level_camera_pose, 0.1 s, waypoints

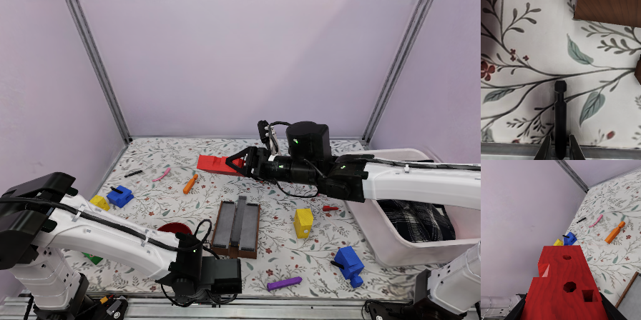R -10 364 417, -85 27 44, 48 74 47, 60. L -99 634 234, 1 97 25, 100 -1 2, 18. Camera 649, 0 64 77, 100 1 0
R497591354415527544548574547060 L475658309501597525600499502018

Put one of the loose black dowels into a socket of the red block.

R497591354415529544549573547020 L475655308501597525600499502000
